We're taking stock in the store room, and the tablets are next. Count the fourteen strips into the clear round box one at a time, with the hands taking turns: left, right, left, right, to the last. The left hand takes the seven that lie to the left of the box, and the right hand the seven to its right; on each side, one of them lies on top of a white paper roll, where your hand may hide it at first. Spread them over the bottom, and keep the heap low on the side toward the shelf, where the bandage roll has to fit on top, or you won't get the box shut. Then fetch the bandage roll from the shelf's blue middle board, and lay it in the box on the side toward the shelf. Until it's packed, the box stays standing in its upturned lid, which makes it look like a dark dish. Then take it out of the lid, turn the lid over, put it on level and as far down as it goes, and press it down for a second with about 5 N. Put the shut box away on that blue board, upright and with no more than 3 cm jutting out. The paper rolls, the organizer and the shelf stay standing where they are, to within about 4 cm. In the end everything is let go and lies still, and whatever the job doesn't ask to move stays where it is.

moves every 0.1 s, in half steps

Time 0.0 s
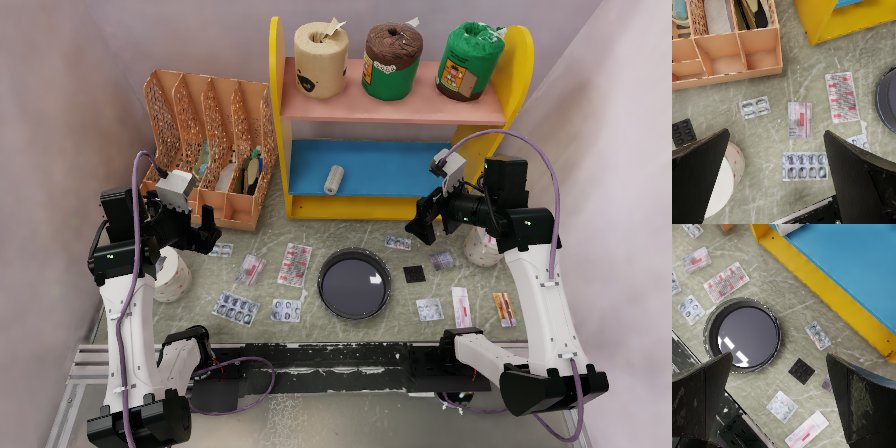C558 R556663359437555555570508571090 L438676356531555577594493467090

R501528510497494492500 L518518502494500503500
R504556520494488485500 L539536504488498503500
R504558520494488485500 L539536504488498503500
R505568526494484481494 L541540509487494506500
R505568528497482478494 L536538516487486508500
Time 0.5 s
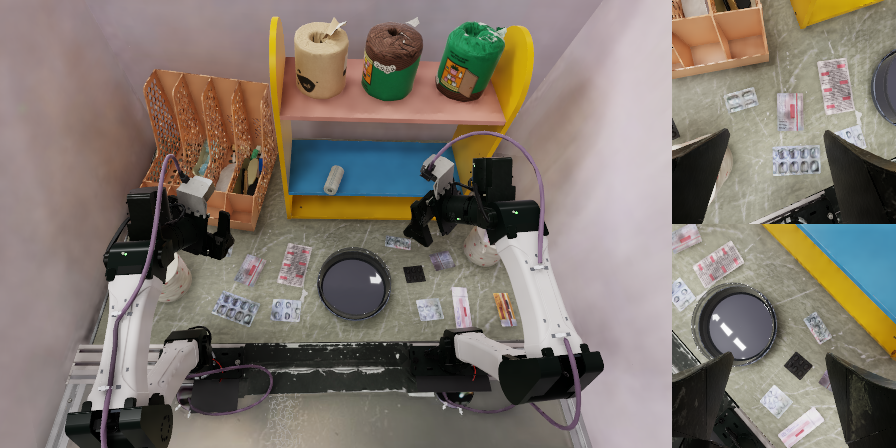C558 R557672361439562549567509574089 L444682355532562571593493464090

R506574532497478474495 L547548521485486508500
R504582534495476472500 L555556520481486508500
R504580536497474470500 L551556522481482508500
R504570534499474472500 L547552523483480510500
R506568534501474470493 L551552522481480510500
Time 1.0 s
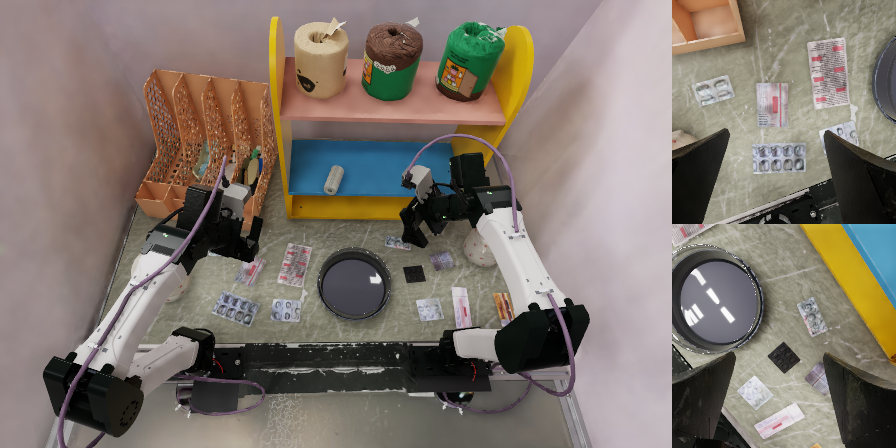C558 R558689367445576534557505582084 L457695356525577559594495466090

R506566534499472470493 L555550522479480510500
R505558530499474472495 L551542522481482508500
R506560532497474470495 L555538524481482508500
R506558534499472470500 L560528527483484506500
R504544532501476474500 L555516526486486504500
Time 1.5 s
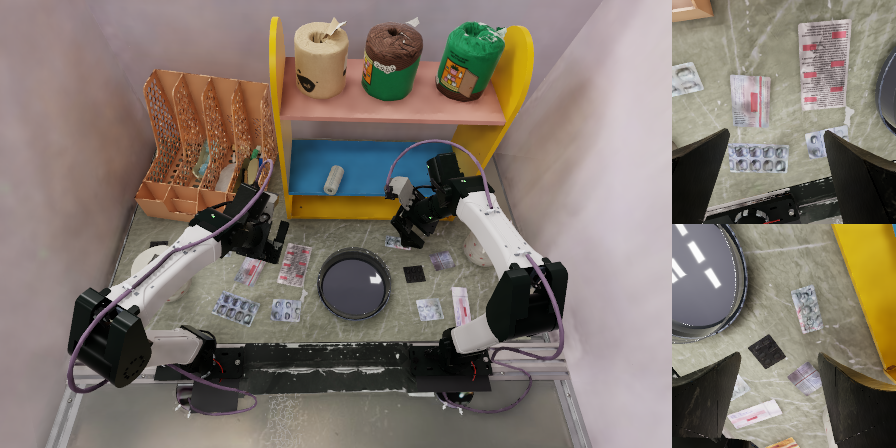C558 R559704370455587519545503589074 L467708357515589543596497472090

R506544534501476474500 L555530520483486506500
R504544538501476474500 L552538514481486506500
R505546540501476476500 L554542512481488508500
R502556538499476474493 L553552510479490508500
R504554536501476476493 L547548509481490508500
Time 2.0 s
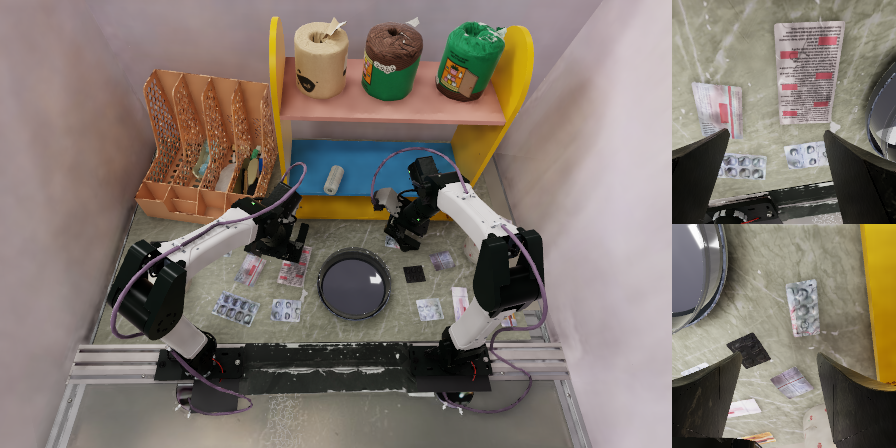C558 R561717373468594508533503594070 L476719358508595529597499477090

R502546536503478477495 L541542509485490506500
R500536536504480481500 L535532508487492506500
R500516532507486489500 L527514505494494503500
R497510530507488491500 L525508505496496500500
R497508527507490491500 L523506503496496500500
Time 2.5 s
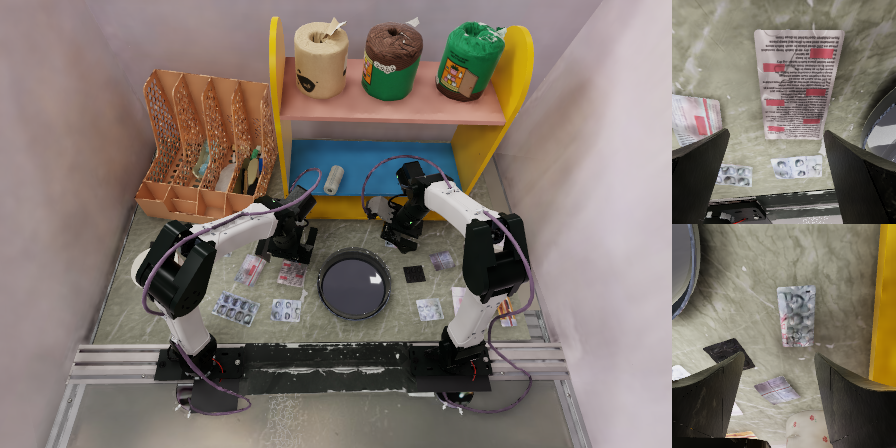C558 R562725376477597503525502597067 L480726359503598521598501480090

R497512525505490491500 L523510505494496501500
R494514521503490492500 L523512505494498501500
R496510521503492494500 L520510502
R494508521504492496500 L520506502496498500500
R495506523504492496500 L523504503496498498500
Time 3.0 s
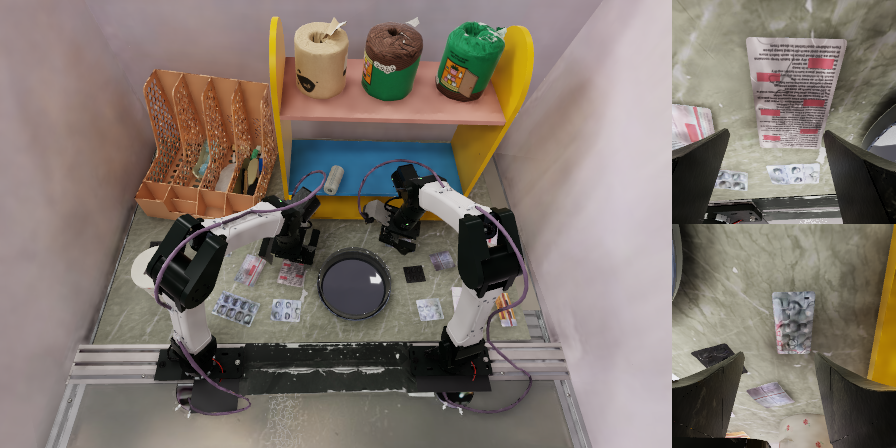C558 R562729376481598501521503598067 L481730359501598518598502481090

R494506521504492496500 L523504503
R492500519504494496500 L518500502
R492496517504494498500 L516496500
R492492517504496500500 L516492502
R494490515 L516492502
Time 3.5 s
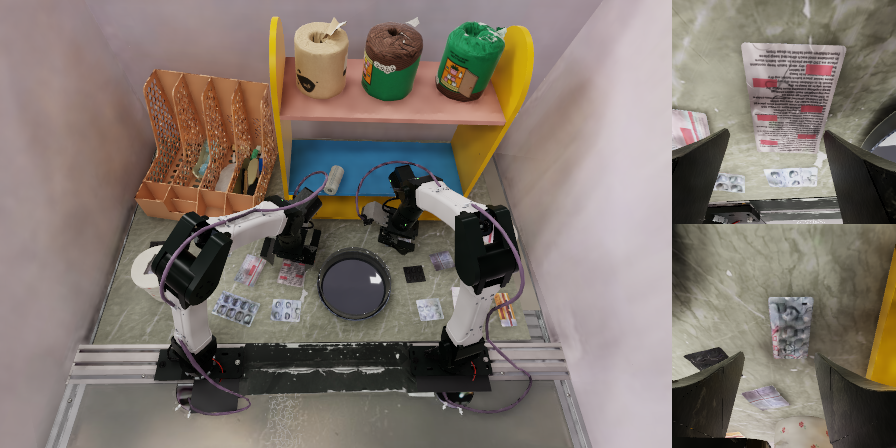C558 R562731377483599501519503598067 L482731359500599516598503482090

R494490515 L516492502
R494490515 L516492502
R493492511 L514494500
R496496504 L508496497
L502500496
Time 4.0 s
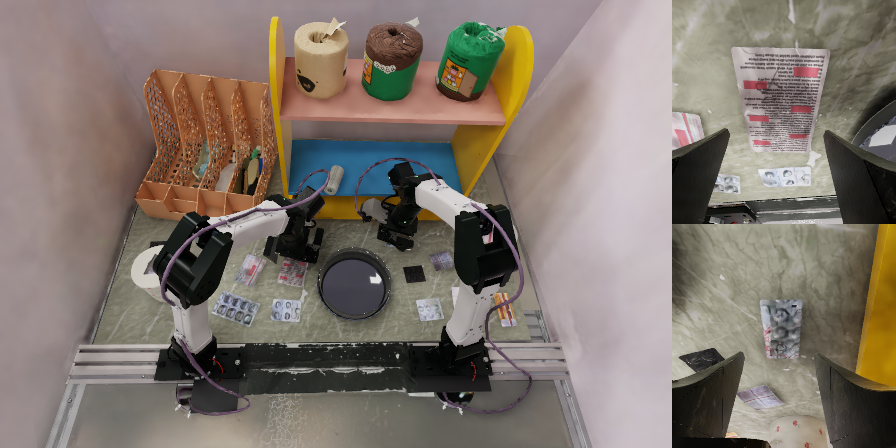C558 R561730379483598503518500598067 L485730360502599517598501482090

hold
hold
hold
hold
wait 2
R496500500501500510500 L505506511
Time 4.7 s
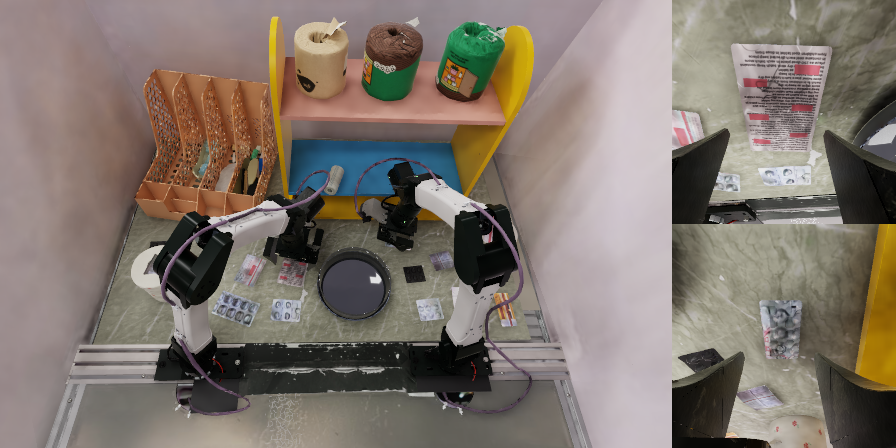C558 R561730380483598503518500598067 L484731360502599516598501482090

R490502503504500520500 L510514521500498502500
R487502506505500530500 L510518519
R482502504506500536500 L503520512
R486504502505502530500 L498514504
R484504502506500521500 L501510506
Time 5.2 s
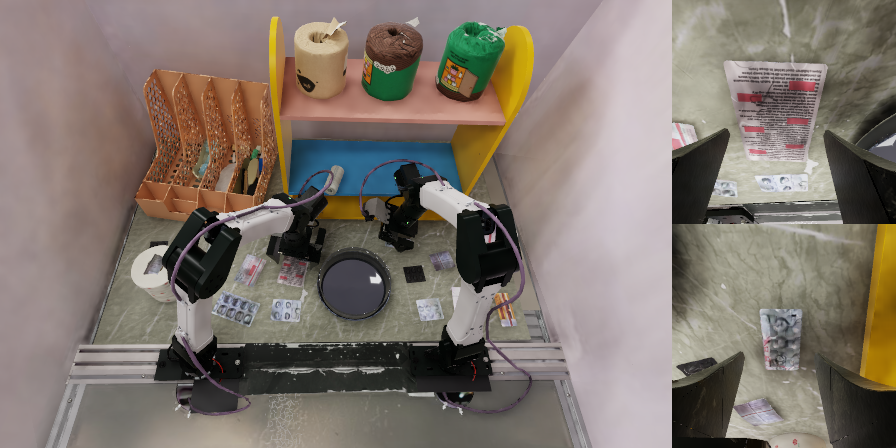C558 R560732380473596502518503598067 L486733361501599515598502482090

R484502502506500515500 L499512506
R488504501505500511500 L499516506
R492506499505500509500 L498518504
R493508495503500510500 L496520502
R493510493503500508500 L496520500
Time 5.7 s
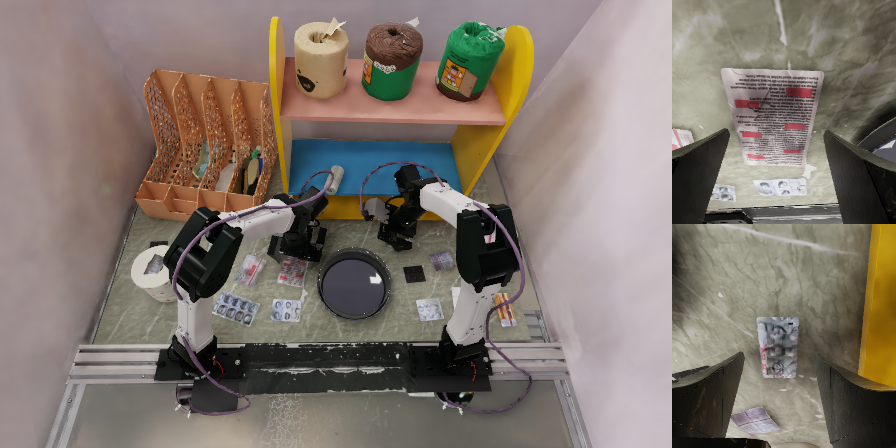C558 R559733381470595504517501598067 L486734362501599516598501482090

R493510495503500508500 L494520499
R495510494503500508500 L494520497
R496510496501502508500 L491522495
R495510494501502508500 L491522493
R495512494501500508500 L489520493
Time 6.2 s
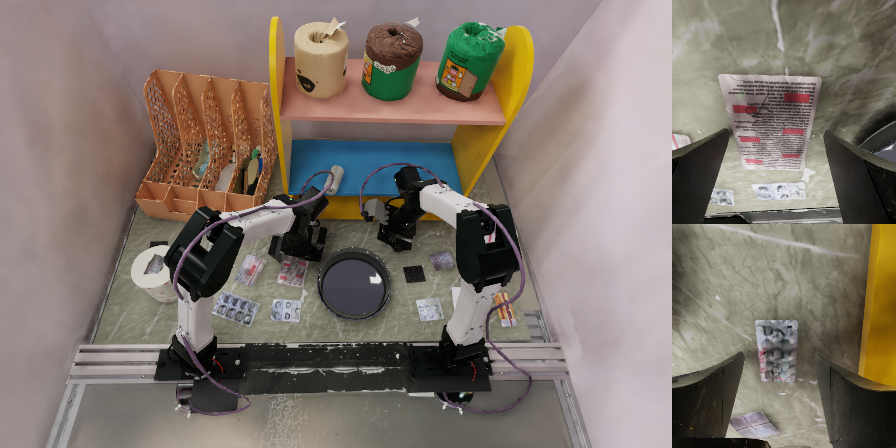C558 R559734381469595505517500598067 L487735363502599517598501482090

R495514493499500506500 L489518493
R497516492499500506500 L489518493
R497514492499502506500 L489518493
R497514492499502506500 L491516493
R497514490499502506500 L491516493
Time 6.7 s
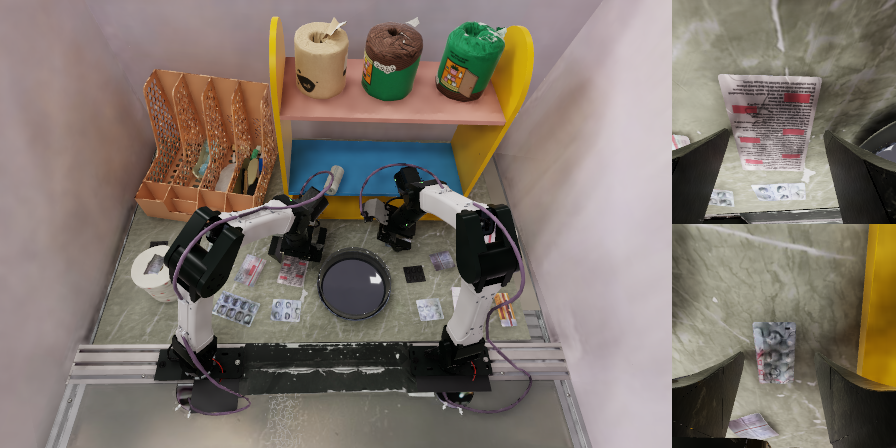C558 R558734381469595506517499599067 L487735363502599517598501482090

R497514488497502506500 L491516493
R497512488497502506500 L491516493
R497508490 L491516493
R497508492 L491516493
R497508492 L491516493
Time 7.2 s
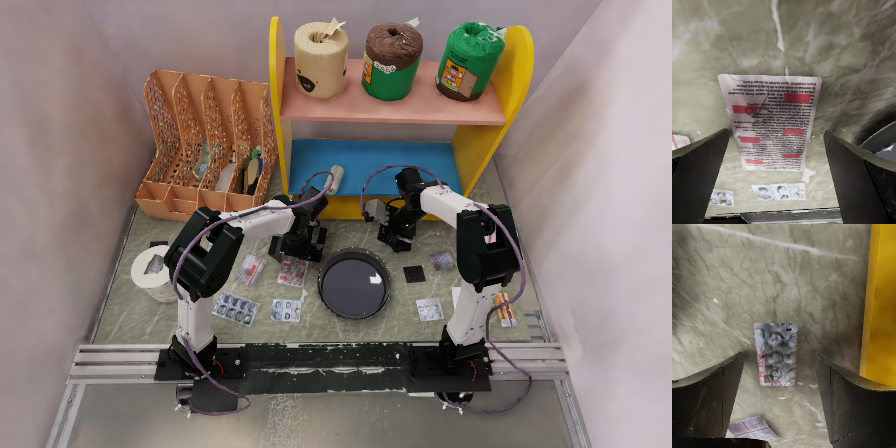C558 R558735381468594506518500598067 L487735363502599517598501482090

R497508492 L491516493
R497508492 L491516493
R497508492 L491516493
R497508492 L491516493
R497508492 L491516493
R497508492 L491516493
R497508492 L491516493
R497504490 L491504493
R497498492 L491492493
R497500492 L491494493
R497500492 L491496493
R497500492 L491496493498500502491
R497500492 L491498493498500502491
R497500492 L491498493498500502478
R497500492 L491498493498500502484
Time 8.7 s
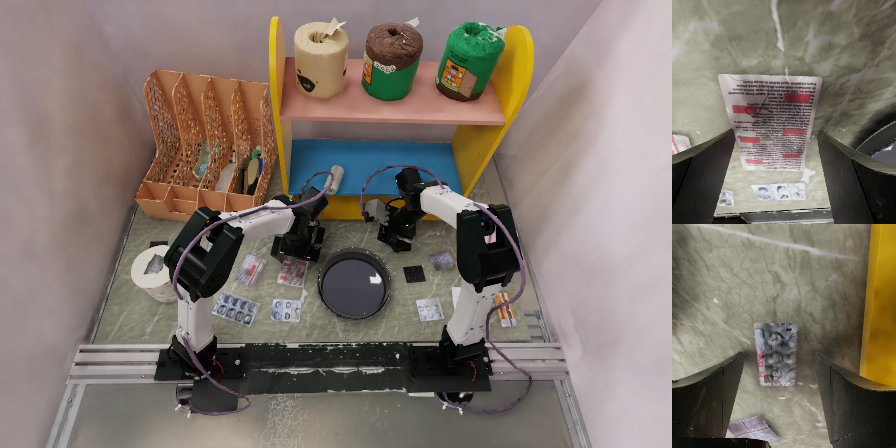C558 R558735381467594506518500598067 L487735363502599517598501482073

R497500492 L491498493498500502483
R497500492 L491498493498500502491
R499500492 L491498493498500502492
R499500492 L491498495498500502492
R499500494 L493472493498504502490
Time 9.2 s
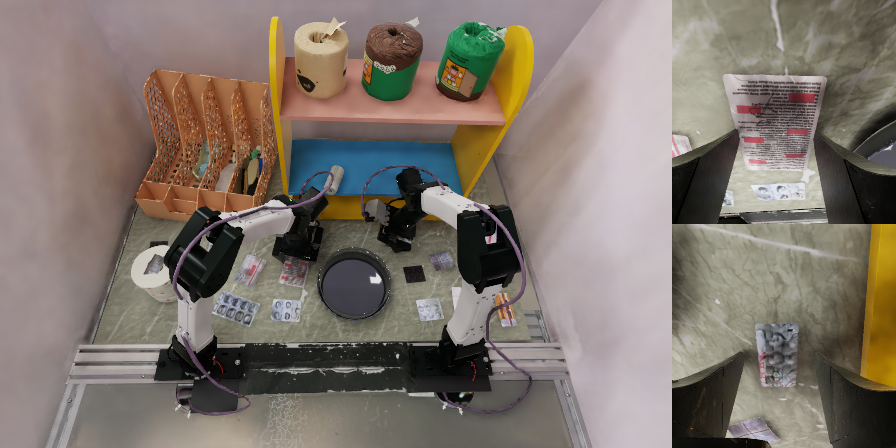C558 R558735381466594506518500598067 L487735363503599517598500482069

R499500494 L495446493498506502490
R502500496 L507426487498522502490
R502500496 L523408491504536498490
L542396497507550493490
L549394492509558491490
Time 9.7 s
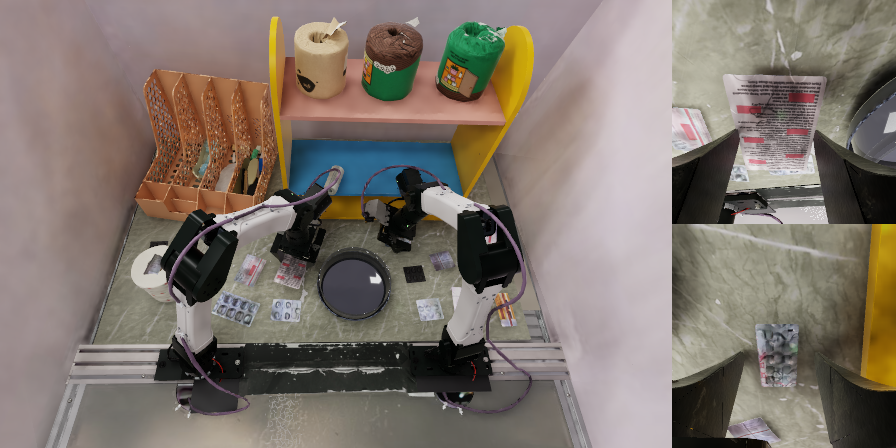C558 R558735381466594506518500598067 L487726359500599513595504469069

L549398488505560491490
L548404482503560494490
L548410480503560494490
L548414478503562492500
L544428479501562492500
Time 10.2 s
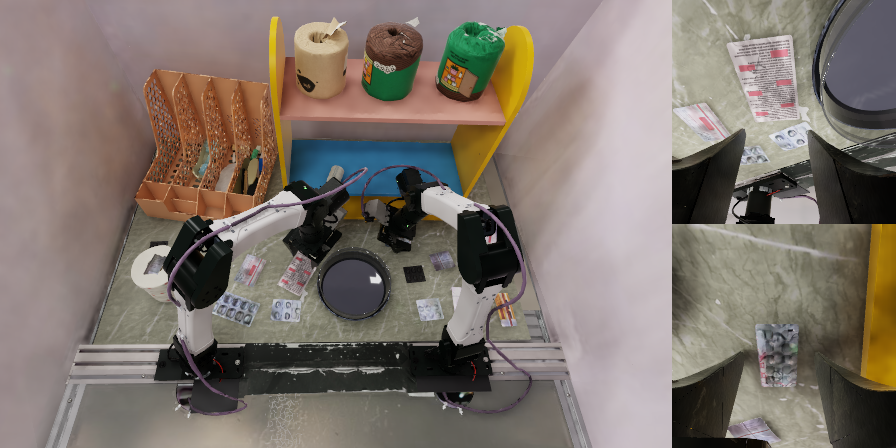C558 R558735381466594506518500598067 L494714355505599511579503439058

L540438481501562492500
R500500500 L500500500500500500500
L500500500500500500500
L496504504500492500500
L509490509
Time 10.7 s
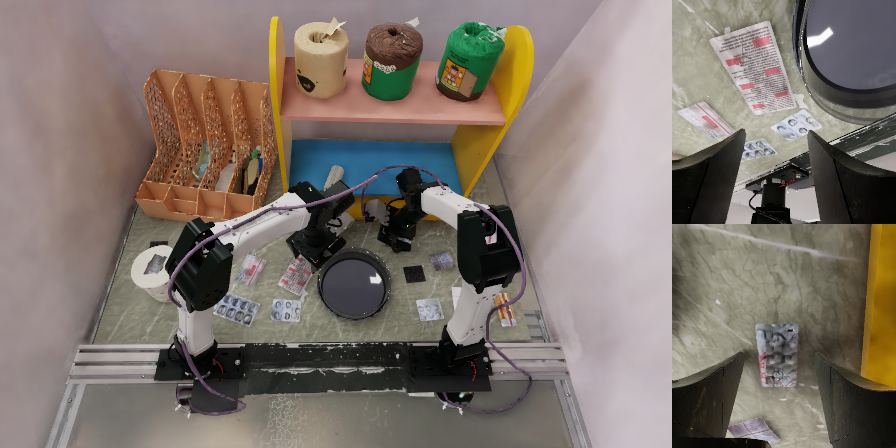C558 R558735381466594506518500598067 L495713352505600508572502431058

L510488513506500495500
L510488513506500495500
L506496515513494488506
L502502518520490484506
L498514520531484476510
L501512526541480467506
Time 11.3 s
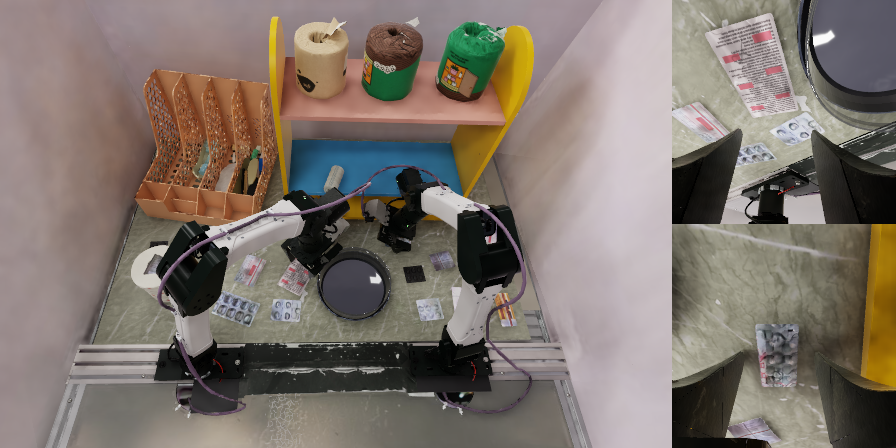C558 R558735381466594506518500598067 L492717350506599512574503433067

L508510537550476460510
L515510547554474458506
L520510554555474457510
L523512558557474455506
L523510560557472455510
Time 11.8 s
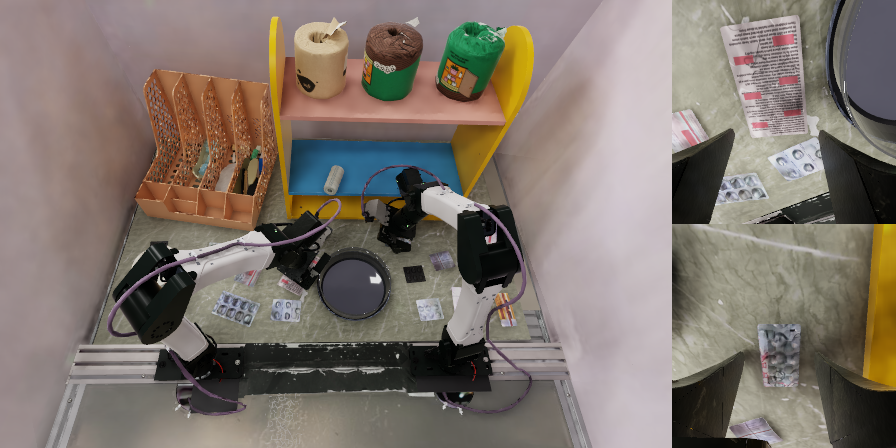C558 R558735380466594505518501598067 L487726349518592535582505443081

L525506560559472453506
R500500504 L531488559548478460500
R500500504 L533482559546480462505
R500500504 L537476556544482465505
R503500506 L529478545539486469500
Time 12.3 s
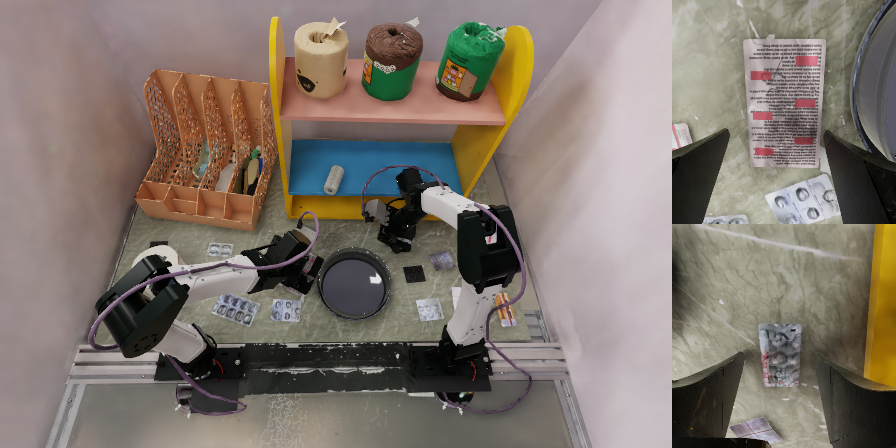C558 R558734380466594505518501598067 L486731353524581553588504454090

R503500506 L528480537529490474500
R500500504 L534476536524494477500
R500500504 L532478533520496482500
R500500504 L527486527517496486500
R503500506 L523494522513498488500
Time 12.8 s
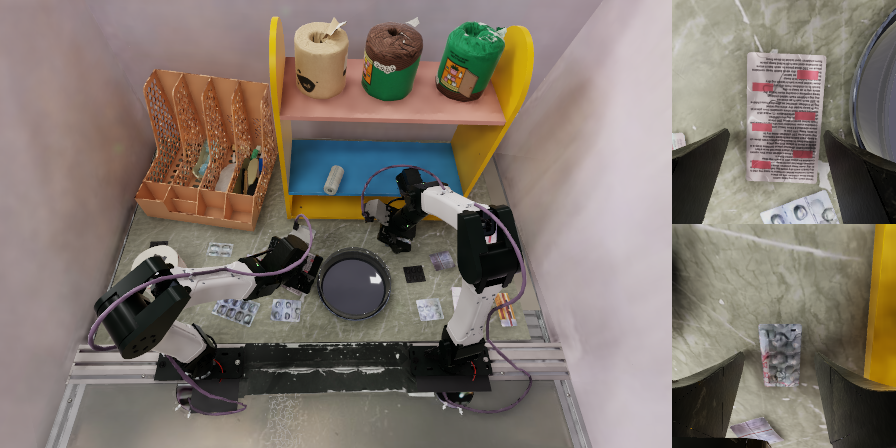C558 R558734380466594505518501598067 L487732355528574561590502457090

R500500504 L520500520511498491500
R500500504 L520502516509498491500
R500500504 L518496516509498493500
R500500504 L518492516509498493500
R500500504 L516492514507498493500
